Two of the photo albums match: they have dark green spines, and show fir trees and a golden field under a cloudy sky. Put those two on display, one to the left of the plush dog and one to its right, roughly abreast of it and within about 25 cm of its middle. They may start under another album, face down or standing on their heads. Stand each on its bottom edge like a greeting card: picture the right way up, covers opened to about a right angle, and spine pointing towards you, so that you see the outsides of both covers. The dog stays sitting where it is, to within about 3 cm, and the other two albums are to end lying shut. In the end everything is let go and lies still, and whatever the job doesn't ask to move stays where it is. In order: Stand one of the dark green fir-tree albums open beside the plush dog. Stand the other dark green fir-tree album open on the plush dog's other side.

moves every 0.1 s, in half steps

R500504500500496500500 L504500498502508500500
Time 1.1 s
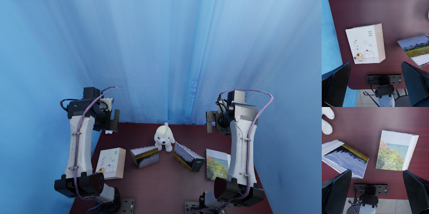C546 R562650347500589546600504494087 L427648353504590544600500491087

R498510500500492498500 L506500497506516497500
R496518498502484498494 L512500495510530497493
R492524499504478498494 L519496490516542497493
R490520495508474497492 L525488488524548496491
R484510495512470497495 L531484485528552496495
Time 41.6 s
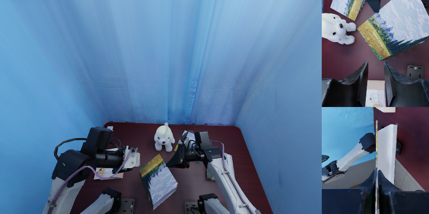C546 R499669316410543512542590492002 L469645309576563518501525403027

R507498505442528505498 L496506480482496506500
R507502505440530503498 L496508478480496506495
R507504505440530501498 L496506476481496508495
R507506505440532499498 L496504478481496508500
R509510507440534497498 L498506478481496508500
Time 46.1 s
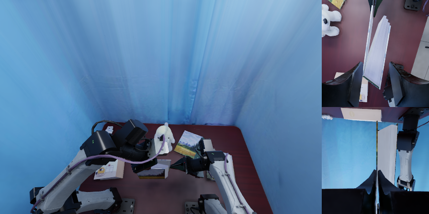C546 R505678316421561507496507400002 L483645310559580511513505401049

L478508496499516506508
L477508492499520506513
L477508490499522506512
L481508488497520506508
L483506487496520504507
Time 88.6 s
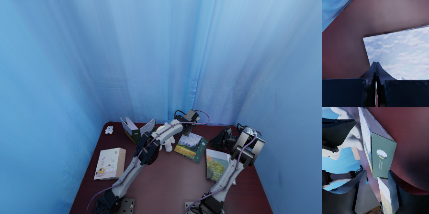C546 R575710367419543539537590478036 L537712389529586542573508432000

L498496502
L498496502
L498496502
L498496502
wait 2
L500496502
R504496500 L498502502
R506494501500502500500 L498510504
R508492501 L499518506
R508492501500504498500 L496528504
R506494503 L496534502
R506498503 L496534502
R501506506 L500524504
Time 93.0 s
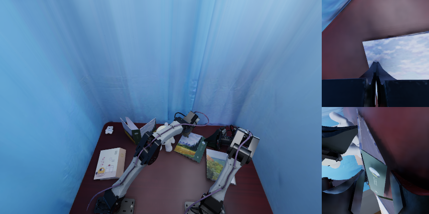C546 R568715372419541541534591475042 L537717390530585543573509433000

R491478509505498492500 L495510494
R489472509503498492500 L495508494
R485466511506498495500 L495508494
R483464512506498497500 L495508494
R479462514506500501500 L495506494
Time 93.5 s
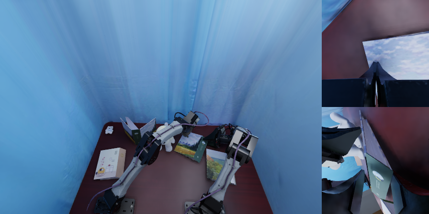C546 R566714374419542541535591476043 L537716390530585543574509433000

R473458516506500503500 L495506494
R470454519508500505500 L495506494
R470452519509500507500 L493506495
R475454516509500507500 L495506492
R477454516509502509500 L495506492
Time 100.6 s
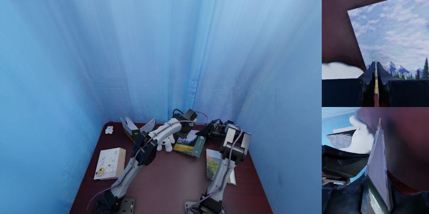C546 R553706381416532543528595483025 L531709379525592530575501434002

R504508498 L531360529527492467505
R504508500 L526362518521490464505
R504510500 L523366508515488461500
R504508500 L522358498512486457500
R502506500 L518378500513488463500
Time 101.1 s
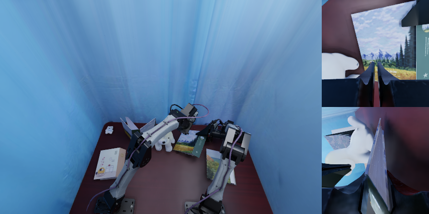C546 R553707381416534543529594482025 L534691377537586535579491439005

R502504500 L514376499511486463505
L509380493507486461505
L503376486502486460500
L501390492505488465500
L493384493503488466500
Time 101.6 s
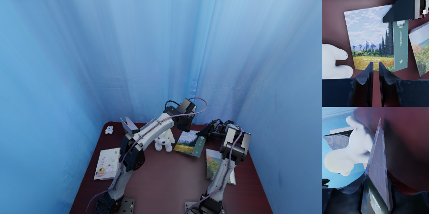C546 R554707381417535542530594482025 L534677371547581535580477445009

L483386487499486466500
L470386479495484464500
L471404485498486472500
L457406486496486472508
L448412484492486473508
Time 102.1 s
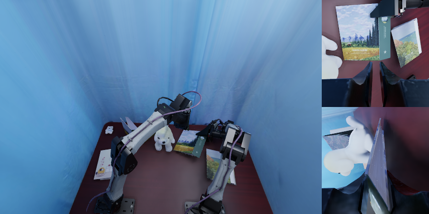C546 R554707381417535542530594482025 L531665365556576533579462452014

L434414476486484473505
L449422486492486479500
L442426483490486481506
L434438480488488481506
L417444475482484481500
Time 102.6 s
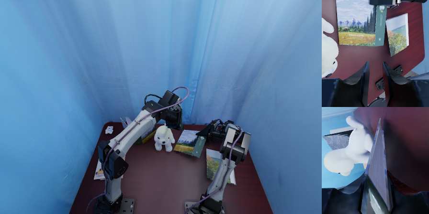C546 R554707381417535542530594482025 L519657361560575528579450465022

L430448484489486485500
L432450484489488485500
L430460480487488487500
L416468475481486490500
L428468484489486491500
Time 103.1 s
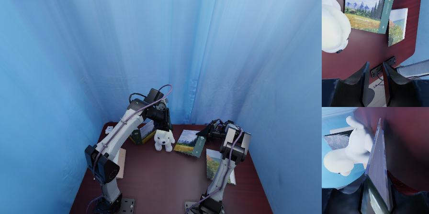C546 R554707381417535542530594482025 L505654357560576523580443481022

L428468480489486489509
L425474474487486489509
L413478472483482489505
L430476482489484491500
L434478476489484491504
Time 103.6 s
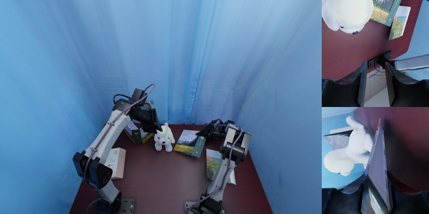C546 R554707381417535542530594482025 L491653354560578520579439498031

L429482472487484491505
L419488467483480491500
L409490470483476491505
L412494464483476489500
L427494464485480489500
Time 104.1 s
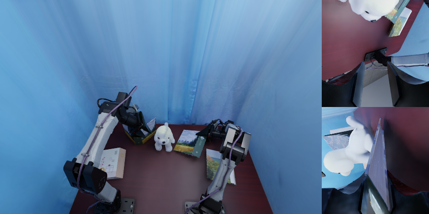C546 R554707381417535542530594482025 L475655350559578519575438521039

R500494498 L428500462485478489500
R502488498 L428504460485476487500
R502488498 L443502465489482489500
R504474498 L447506467487480487506
R506462495 L449512468487478485506
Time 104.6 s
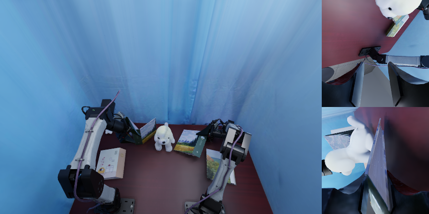C546 R554706380417535542530594481025 L463658345560578518567438542041

R508450495 L449526466478474480505
R507442493 L451528470478472478500
R505446492 L466530475478476474500
R503454490 L476530480477480470500
R499470492 L487530485475482468500
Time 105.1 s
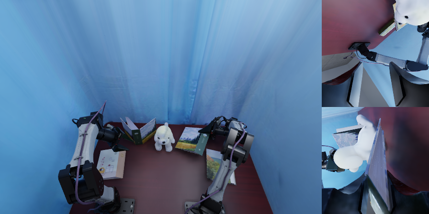C546 R556698380417535543530594482025 L453668340567572516546443568046

R497482492 L493534491473482464500
R497488494 L500536496471484462500
R498490496 L500532500475484464500
R498490496 L500518504483488471500
R498490498 L501512506488488475500
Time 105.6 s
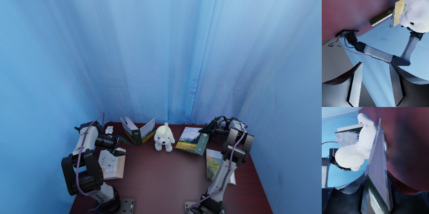C546 R556697380416535542530594481025 L453676338579561508528452583046

R498490498 L501510508492490479500
R498492498 L499512506490490479500
L499514508490488481500
L497508508497490484500
L497506508497490484500
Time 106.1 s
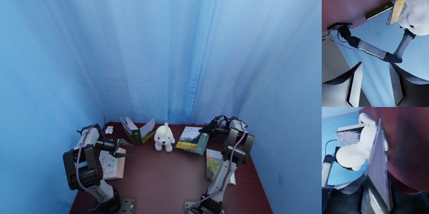C546 R556696380417535543530594482025 L454679338584553507520457588046

L497508508495490484500
L497508506493490485500
L497506506495492488500
L495498507499494492500
L495496507501494494500
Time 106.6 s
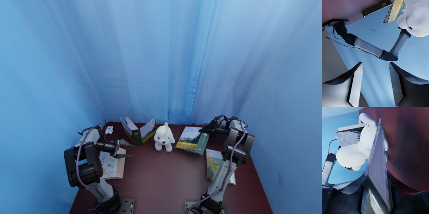C546 R556696380417535543530594482025 L455681338587549507516460590046

L495496507501494494500
L495496507501494494500
L494498505
hold
hold
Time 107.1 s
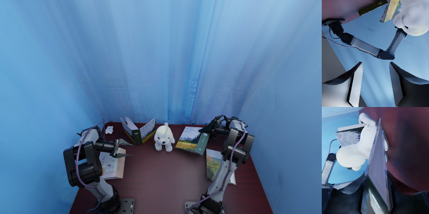C546 R556696380417535543530594482025 L454680339588547509512460591046

hold
hold
hold
R503484486506498495490 L502500496
R506466473513498489490 L504500496498502500500
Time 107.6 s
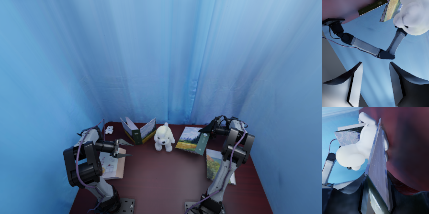C546 R556695379417535542531594483025 L454681339588547509512460591046

R508442459521496482490 L508500495
R512424451526496476490 L509498493498504500500
R512430453526496474490 L509498493
R503438447524494472490 L509496493
R499446446522492472490 L513496491496504500500
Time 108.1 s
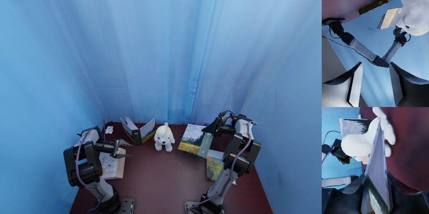C546 R556680371420537547543590502025 L454681338588546509512460591046

R498450450518492474490 L515496491
R494446450520492474490 L515494491
R488444451522492474490 L515494491498504500500
R486446451522494474490 L515492493
R480444454524492474490 L515492493498504500500
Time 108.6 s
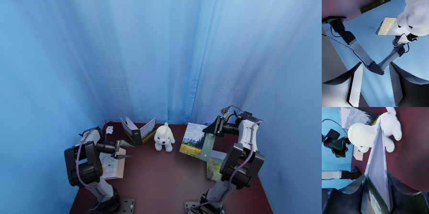C546 R553665361423539550554582519025 L456681337589546507513461591046

R476446454524492474490 L517492492
R474450458522492474490 L515492493
R466454457522490476490 L515490493498502500500
R462456459522488476490 L515490493
R454458460522486476490 L515488493500502500500
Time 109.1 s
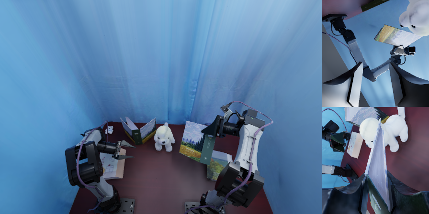C546 R546652352426540554563569536025 L457681336589545505514463592046

R450460458522484476490 L517488492
R448462458524484476490 L515488493500502500500
R448466458524484476490 L515488493
R448472458524482476490 L515488493
R446478461522482476490 L517488492500502500500
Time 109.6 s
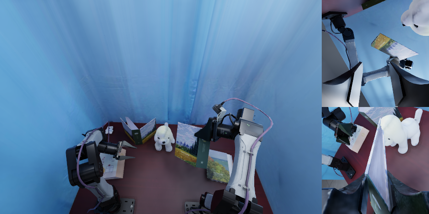C546 R533642340424539551564554554025 L459681335590544503514464592046

R451484466522482478490 L517488492
R447494467522478478490 L517488492
R445498471522476476490 L515488493500502500500
R454504482520480478490 L515488493
R455514490522478476490 L515488493
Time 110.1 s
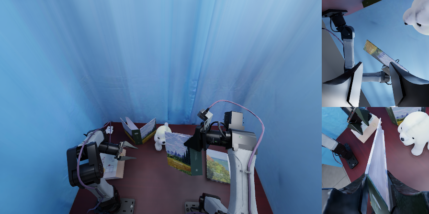C546 R519639327418541540555542572025 L461681334590543502515464592046

R452524500526476476490 L515488493498502500500
R465520513524482478490 L513488493
R464528523528480479490 L513488493
R459534532532478477490 L515490493
R467530535530482481490 L513490493
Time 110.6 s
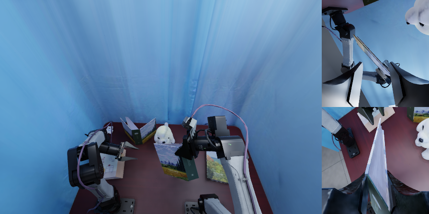C546 R508646319414547523541534585025 L462681333591542501515466593046

R463530539537482483490 L514490495500502500500
R460534546547480484490 L514490495
R450540543555472485490 L516492495
R450534545559472489490 L516494495500502500500
R467514555556484495490 L512494495
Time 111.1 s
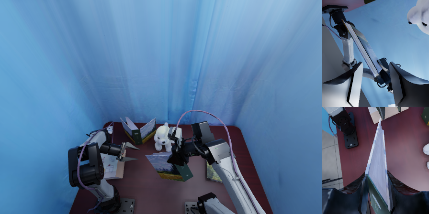C546 R500657316414550511524522594025 L463681333591541499516467593046

R467504557560486499490 L512494495
R467498555562486503490 L512494495502502500500
R466496549558486503490 L512494495
R468492549558488503490 L512494497
R470486551557490505490 L510496497
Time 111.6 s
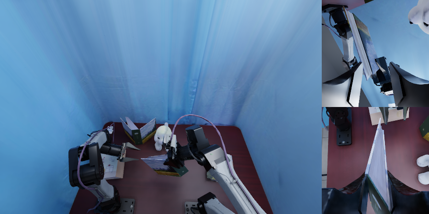C546 R496662316413548508512505599025 L464681332592540499516466593046

R472484551555492505490 L510496497502502500500
R474482550553492507490 L510494497
R472480549553492507490 L512496497
R472480545553492507490 L512496495
R474474544549494508490 L510496495500504500500
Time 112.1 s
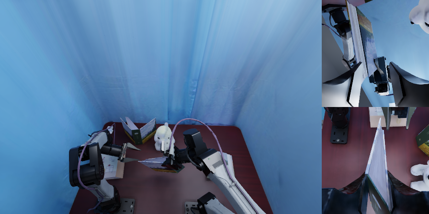C546 R493665315411545506503492600025 L465681332592540499516466593046

R480470548543500508490 L508494497
R484468552539504507490 L508494499
R484470550535504505490 L508494499
R486472547533504505490 L506494499
R486472547531506505490 L504494500
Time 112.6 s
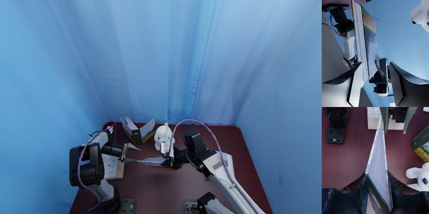C546 R492664316411544508501485599025 L466681332592539497517466592046

R488472545527506506490 L502494502
R489476537523504506490 L502494502
R491478529516502505490 L500494502
R490482521512502505490 L500494502
R493486515508500503490 L498496502
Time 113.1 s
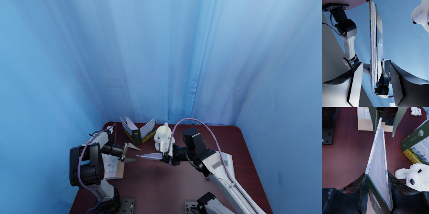C546 R491662321410542514504476597025 L466681332592539497517467593046

R495488508506500503490 L498496502
R498492502
R498494500
hold
hold
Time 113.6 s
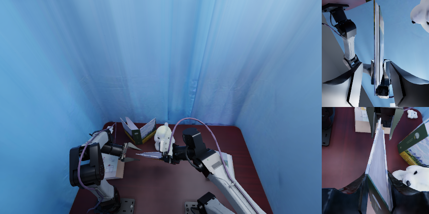C546 R491661322410541515504474596025 L466681332592540497517466592046

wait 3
L506502497
L510504497500498498500
L518510496500498496500
L526518498497500492500
L530524497497500492500
L530526499499498494500
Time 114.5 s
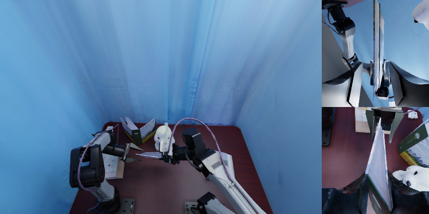C546 R491661321410541515504474596025 L469681331593537496517467593046

L528528502
L528526504
L529522506
L527522506
L519520506
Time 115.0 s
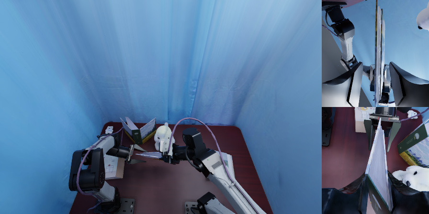C546 R491661322410541515504474596025 L474683331593537497516468593046

L517518507
L516518505
L518518502
L518518502
L516518505
